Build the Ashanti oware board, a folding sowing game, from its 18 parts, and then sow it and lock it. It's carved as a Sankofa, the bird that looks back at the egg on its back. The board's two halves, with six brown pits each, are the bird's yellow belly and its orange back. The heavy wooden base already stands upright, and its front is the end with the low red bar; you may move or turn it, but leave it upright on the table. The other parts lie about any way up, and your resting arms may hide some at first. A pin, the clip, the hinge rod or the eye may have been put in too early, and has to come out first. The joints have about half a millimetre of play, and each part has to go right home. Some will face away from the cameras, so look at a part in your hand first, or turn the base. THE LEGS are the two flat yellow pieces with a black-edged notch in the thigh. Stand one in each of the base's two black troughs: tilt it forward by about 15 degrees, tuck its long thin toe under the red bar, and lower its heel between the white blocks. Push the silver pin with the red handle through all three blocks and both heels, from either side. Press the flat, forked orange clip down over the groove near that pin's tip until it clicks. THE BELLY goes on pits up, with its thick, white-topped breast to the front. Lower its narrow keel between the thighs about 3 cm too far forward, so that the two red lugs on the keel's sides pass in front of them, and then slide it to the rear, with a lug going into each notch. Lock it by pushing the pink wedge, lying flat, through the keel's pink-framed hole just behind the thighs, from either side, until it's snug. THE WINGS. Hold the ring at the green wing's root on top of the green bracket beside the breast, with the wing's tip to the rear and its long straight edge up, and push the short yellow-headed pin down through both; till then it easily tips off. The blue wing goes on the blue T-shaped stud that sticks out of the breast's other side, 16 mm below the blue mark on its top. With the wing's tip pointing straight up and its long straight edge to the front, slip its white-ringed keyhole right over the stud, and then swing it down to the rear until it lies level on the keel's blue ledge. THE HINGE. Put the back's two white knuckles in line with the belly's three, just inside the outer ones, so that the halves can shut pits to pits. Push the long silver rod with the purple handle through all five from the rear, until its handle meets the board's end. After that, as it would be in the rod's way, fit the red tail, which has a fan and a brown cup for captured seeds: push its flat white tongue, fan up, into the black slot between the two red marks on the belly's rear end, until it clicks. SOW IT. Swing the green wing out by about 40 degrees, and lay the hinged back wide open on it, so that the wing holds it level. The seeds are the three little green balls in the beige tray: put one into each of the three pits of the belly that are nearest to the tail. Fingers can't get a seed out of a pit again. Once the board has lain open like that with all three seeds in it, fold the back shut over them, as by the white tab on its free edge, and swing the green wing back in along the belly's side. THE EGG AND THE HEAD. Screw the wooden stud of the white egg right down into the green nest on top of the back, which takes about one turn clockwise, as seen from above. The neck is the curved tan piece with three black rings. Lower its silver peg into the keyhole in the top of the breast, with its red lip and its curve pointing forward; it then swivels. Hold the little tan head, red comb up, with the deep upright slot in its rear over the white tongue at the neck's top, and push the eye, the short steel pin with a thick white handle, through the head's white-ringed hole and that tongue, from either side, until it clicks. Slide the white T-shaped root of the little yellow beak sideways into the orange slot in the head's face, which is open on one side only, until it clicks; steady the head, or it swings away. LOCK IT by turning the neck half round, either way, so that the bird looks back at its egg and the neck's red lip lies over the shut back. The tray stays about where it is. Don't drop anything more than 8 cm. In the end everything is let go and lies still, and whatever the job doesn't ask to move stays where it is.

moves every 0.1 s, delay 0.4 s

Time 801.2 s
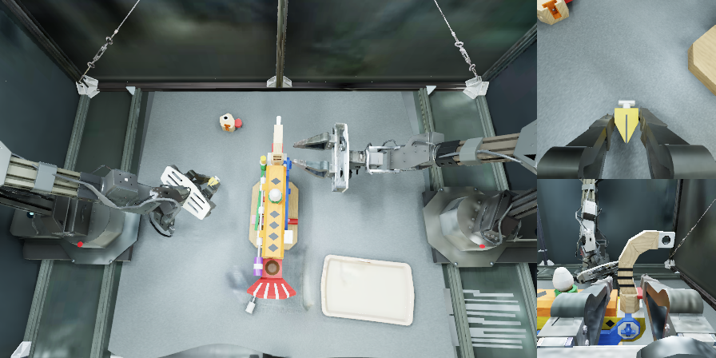C571 R514661321400498506506500600030 L464701317540582542572500431021

L508480535499484500490
L507485530499486500490
L506491533499486500490
L506494537499486500490
